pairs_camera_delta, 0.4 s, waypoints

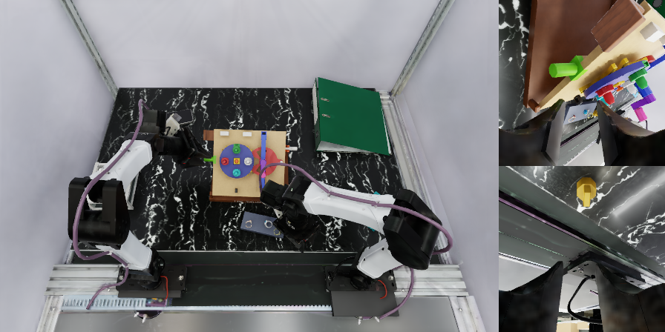R 161 225 894, 10 58 81, 76 -57 32, 36. L -146 -27 977, 61 1 79, 67 -55 -50, 37. Camera 968, -1 -51 -86

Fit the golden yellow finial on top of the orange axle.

R: position x=-9 y=-15 z=+18 rotation rx=+6.2 ry=-3.6 rz=+3.8 grip=+1 | L: position x=+0 y=+0 z=+0 rotation rx=+0.0 ry=+0.0 rz=-0.1 grip=+1
